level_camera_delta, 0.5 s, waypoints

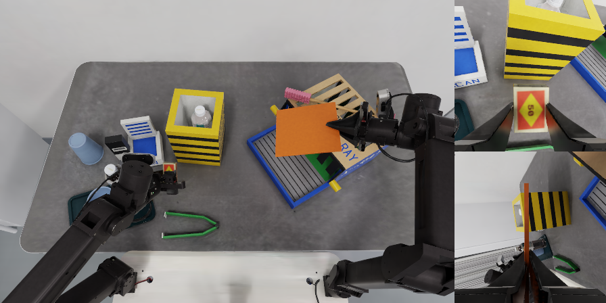R 250 573 343, -84 38 40, 33 93 -17, 4. L -160 695 265, 28 71 65, 96 -25 -14, 36. Camera 893, 0 90 43, 100 0 0

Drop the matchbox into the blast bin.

R500500500500500500496 L508427533556511493499
